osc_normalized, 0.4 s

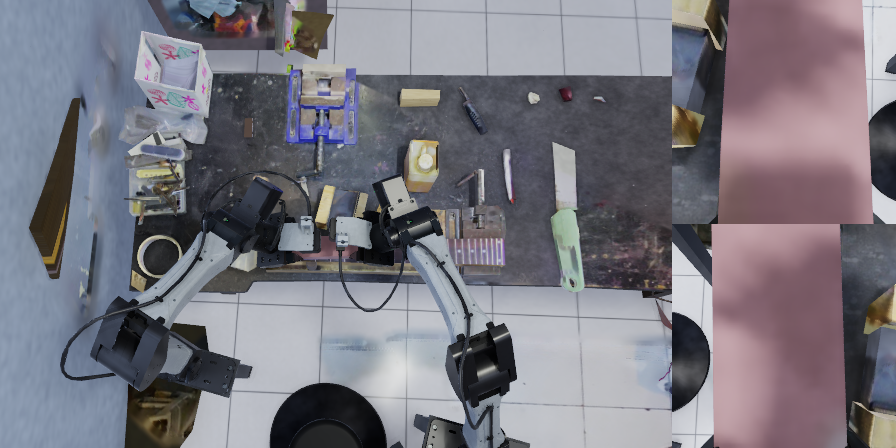R 318 33 125, -14 50 -85, 97 26 0, 40. L 286 146 119, 15 -51 -85, -96 -28 0, 44. Camera 57 -2 1333, 24 7 -97, 27 -96 0

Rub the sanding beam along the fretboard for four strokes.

[-0.024, 0.090, -0.002, 0.000, 0.000, 0.000, 1.00, -0.030, 0.091, -0.003, -0.004, 0.002, -0.001, 1.00]
